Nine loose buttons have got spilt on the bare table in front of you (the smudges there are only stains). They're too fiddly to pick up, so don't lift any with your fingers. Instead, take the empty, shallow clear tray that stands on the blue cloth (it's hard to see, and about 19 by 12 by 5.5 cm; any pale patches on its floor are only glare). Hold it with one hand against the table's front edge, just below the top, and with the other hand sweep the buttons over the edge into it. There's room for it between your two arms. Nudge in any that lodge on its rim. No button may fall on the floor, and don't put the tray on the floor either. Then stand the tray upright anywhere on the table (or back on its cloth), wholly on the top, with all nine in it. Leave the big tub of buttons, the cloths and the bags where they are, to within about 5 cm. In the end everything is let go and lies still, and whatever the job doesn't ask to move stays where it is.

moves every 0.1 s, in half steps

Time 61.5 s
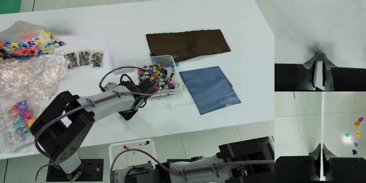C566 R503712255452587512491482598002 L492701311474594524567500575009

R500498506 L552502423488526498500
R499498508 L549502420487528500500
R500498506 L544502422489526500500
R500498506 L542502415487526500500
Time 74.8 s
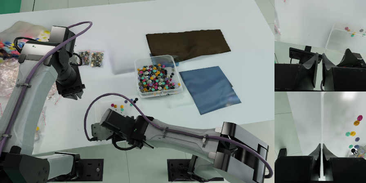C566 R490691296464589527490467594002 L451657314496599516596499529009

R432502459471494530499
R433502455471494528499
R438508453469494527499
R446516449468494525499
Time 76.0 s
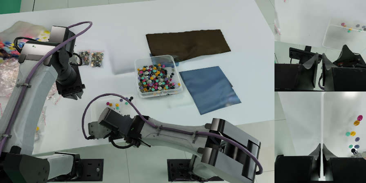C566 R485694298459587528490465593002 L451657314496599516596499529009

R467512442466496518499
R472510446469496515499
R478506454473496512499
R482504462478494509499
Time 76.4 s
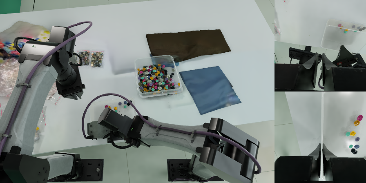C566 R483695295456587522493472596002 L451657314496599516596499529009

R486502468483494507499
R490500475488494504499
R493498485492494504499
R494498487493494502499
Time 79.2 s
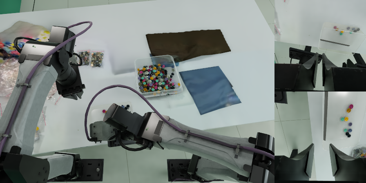C566 R489677287453587513491480598036 L451657314496599516596499529009

R504482508
R501482509
R499480510
R497482509
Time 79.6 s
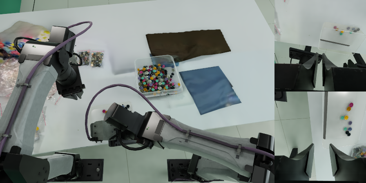C566 R489676288453587514491480598036 L451657314496599516596499529009

R496486505
R499494504
hold
hold
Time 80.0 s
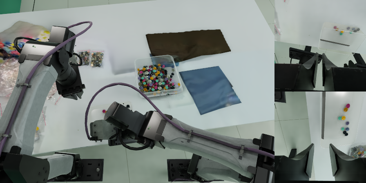C566 R489675288452587515491479597036 L451657314496599516596499529009

hold
hold
hold
hold
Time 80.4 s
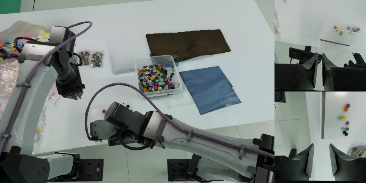C566 R489675288452587515491479597036 L451657314496599516596499529009

hold
hold
hold
hold
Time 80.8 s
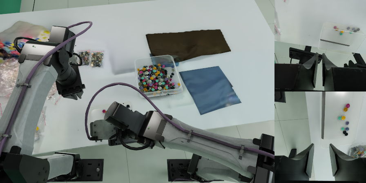C566 R489675288452587515491479597036 L451657314496599516596499529009

hold
hold
hold
hold
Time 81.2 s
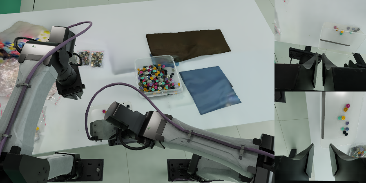C566 R489675288452587515491479597036 L451657314496599516596499529009

done
